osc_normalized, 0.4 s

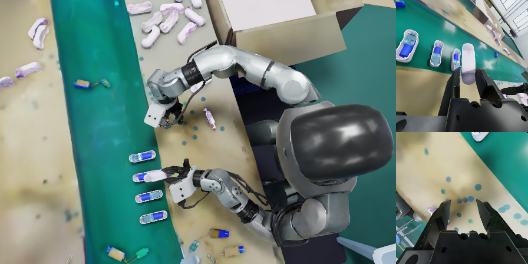R 309 -185 59, -9 37 -93, 74 -60 -31, 48. L 354 -9 93, 85 -26 -47, 3 -85 53, 25. Camera 266 48 864, -3 -21 -98, -99 16 0

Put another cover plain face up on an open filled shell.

[0.008, -0.281, -0.035, -0.389, -0.012, 0.268, -0.22, 0.057, 0.024, -0.047, 0.306, 0.076, -0.004, 1.00]
